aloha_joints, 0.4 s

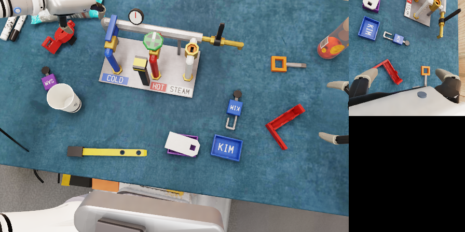R joints 5 -59 1 -96 -97 87 10, 305 -349 240, 30 53 -79, 90 11 41, 95, tips -2 43 126, -2 154 133, -9 86 77, -27 85 72, -46 91 69. L joints -67 -56 10 -75 112 42 -28, 465 236 183, -3 5 -100, 65 -76 -6, 74, tips -2 51 136, -2 143 144, 10 86 85, 28 87 81, 46 93 78. Camera 127 -52 755, 22 4 -97, 15 -99 -1
[-1.174, -0.985, 0.167, -1.305, 1.952, 0.740, -0.483, 0.78, -0.002, 0.051, 0.136, -0.002, 0.143, 0.144, 0.010, 0.086, 0.085, 0.028, 0.087, 0.081, 0.046, 0.093, 0.078, 0.086, -1.028, 0.012, -1.670, -1.688, 1.518, 0.176, 1.00, -0.002, 0.043, 0.126, -0.002, 0.154, 0.133, -0.009, 0.086, 0.077, -0.027, 0.085, 0.072, -0.046, 0.091, 0.069]

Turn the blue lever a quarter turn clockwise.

[-1.142, -1.088, 0.134, -1.263, 1.906, 0.704, -0.411, 0.76, -0.002, 0.051, 0.136, -0.002, 0.143, 0.144, 0.010, 0.086, 0.085, 0.028, 0.087, 0.081, 0.046, 0.093, 0.078, 0.086, -1.028, 0.012, -1.670, -1.688, 1.518, 0.176, 1.00, -0.002, 0.043, 0.126, -0.002, 0.154, 0.133, -0.009, 0.086, 0.077, -0.027, 0.085, 0.072, -0.046, 0.091, 0.069]
